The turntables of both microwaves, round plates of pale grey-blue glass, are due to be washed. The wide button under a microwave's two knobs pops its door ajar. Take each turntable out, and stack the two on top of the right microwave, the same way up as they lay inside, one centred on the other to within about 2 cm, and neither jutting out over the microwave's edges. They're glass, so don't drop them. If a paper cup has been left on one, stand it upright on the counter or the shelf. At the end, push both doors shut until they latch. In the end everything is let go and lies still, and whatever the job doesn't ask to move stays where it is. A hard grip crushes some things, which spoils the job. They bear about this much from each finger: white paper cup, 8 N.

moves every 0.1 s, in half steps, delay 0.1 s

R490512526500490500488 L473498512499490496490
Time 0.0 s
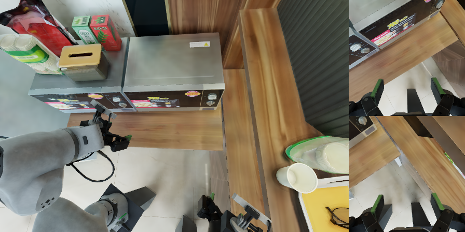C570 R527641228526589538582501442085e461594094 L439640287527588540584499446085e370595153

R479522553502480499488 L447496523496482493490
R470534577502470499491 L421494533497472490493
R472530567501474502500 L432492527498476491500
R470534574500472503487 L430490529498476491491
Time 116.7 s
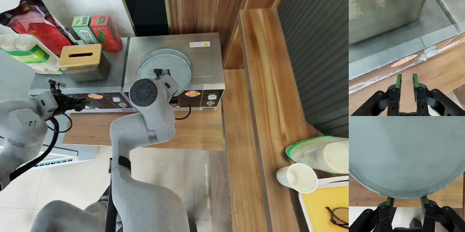C570 R473663328498594535600502499050e490581189 L379665330535578552590487459029e381572191

R507496569 L494470443502498499539
R509494570 L493472444502500499530
R509494570498500494500 L491472445502500499539
R509494570498500494500 L491472445502500499530
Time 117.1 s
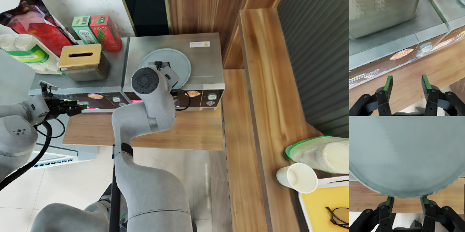C570 R472664336498594535600503499050e489587196 L377659324535578552590487459063e382574182

R508492573498500494500 L496482457503498500522
R510490575 L499492467501498502513
R511490576 L504502476
R512490575501500494500 L503508482
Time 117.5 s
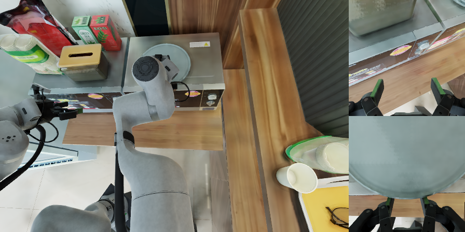C570 R472664344498594534600503499050e489593203 L376656321535577553590487459086e383576177

R513490572501500494500 L503510485
R512490568501500494500 L501510486
R513488557501500494500 L500506487
R514488545502500493500 L499502493
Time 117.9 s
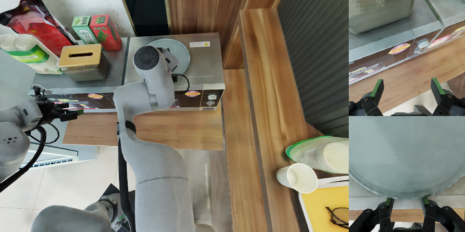C570 R472664351497594533600503500050e488601210 L377657319535578552590487459086e383576176

R514490533502502493500
R515490521501502494500
R516486507501502494500
R516484497501502494500
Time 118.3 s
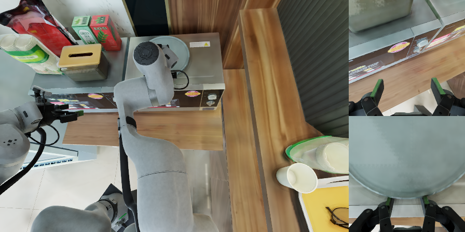C570 R472664354498594534600503500050e488604212 L377657318535578552590487459086e384576175

R517468470502502493500
R517452445503502495500
R518438421506502495500
R520446424503502495500
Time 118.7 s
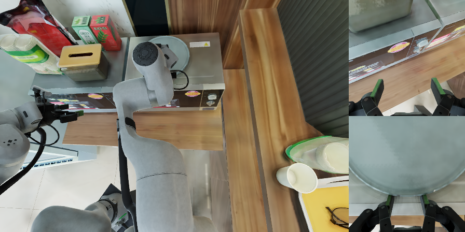C570 R471661353498593536600502501050e488601209 L377657318535578552590487459086e384576175

R527436429513504494520
R530434442522504495520
R529434450527504496516
R528454452519506495507
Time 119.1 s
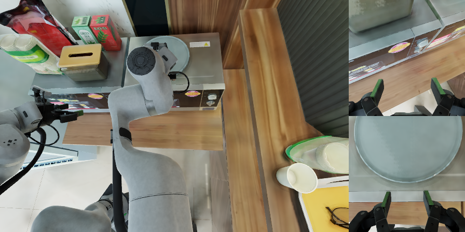C570 R472651348498589546600502501069e488591200 L377657319534578553591487460086e384576175

R525460451515506496516
R523464458515506496516
R521466465515506496516
R520470468513506497507
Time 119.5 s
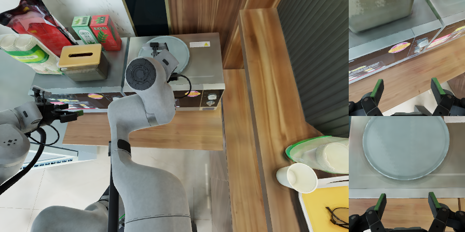C570 R473645346498584554600501502086e489585194 L377657319534578553591487460086e384576175

R519474469510506497500
R517476470509506498500
R517476473509506498500
R517476473509506498500
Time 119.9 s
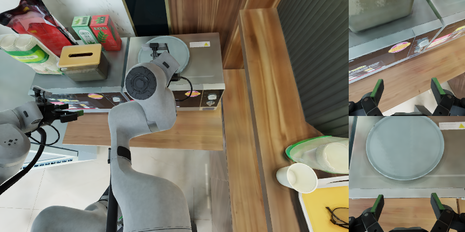C570 R474641345498581558600501502086e489582190 L377657319534578553591487460086e384576175

R515478475509506498500
R514484476506506498500
R514490476503506497500
R513494479500506497500
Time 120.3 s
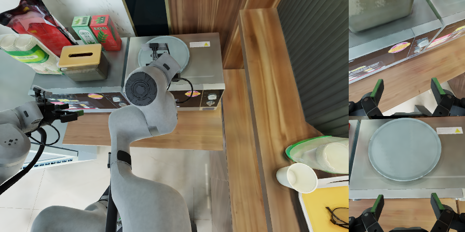C570 R474639344498579561600501501086e489581188 L377657319534578553591487459086e384576175

R513494481
R512494483
R512494483
R510496484
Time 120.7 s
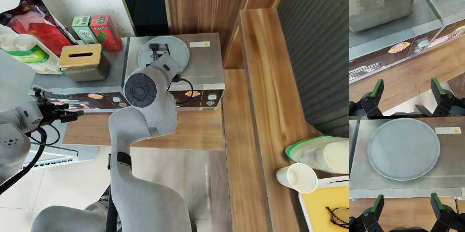C570 R475639343500579561600500500086e490580187 L377657319534578553591487459086e384576175

R507496486
R502498490
R499500496
R497502500
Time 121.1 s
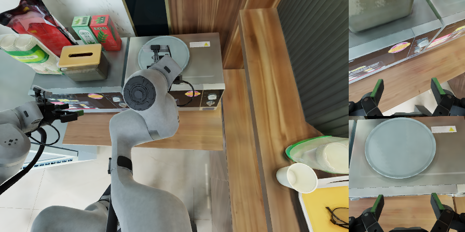C570 R477638341501579561600500498086e490579186 L377657319534578553591487459086e384576175

R497502503
R497502503
R498500504
R498500504
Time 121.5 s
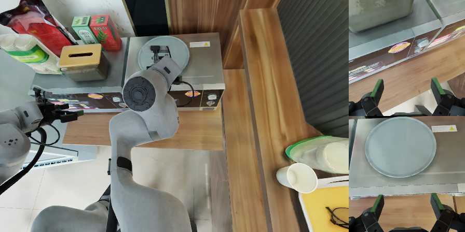C570 R476638341501579561600500499086e490579185 L377657319534578553591488459086e384576175

R498500504
R499500506
R501500504
R501500504
R499500506
R498500504
R498500504
R498500504
R498500504
R498500504
R499500506
R500502503
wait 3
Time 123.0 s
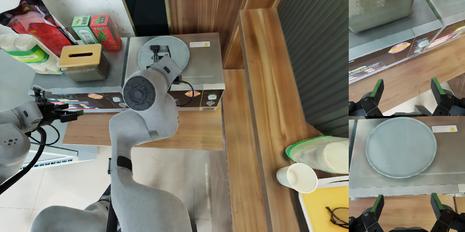C570 R476639342501579561600500499085e490579186 L377657319534578553591487460086e384576175

hold
hold
hold
hold
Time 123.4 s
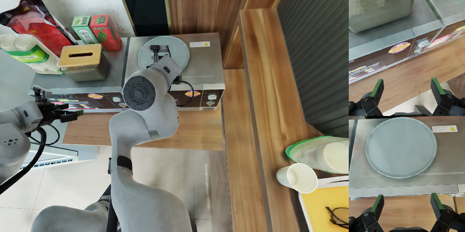C570 R476639342501579561600500499085e490580186 L377657319534578553591487460086e384576175

hold
hold
hold
hold
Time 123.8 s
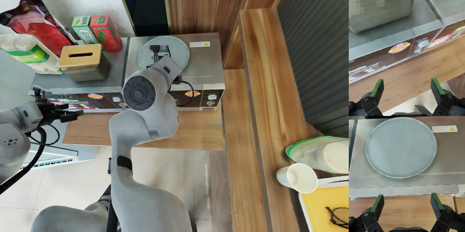C570 R476639342501579561600500499085e490580186 L377657319534578553591487460086e384576175

done
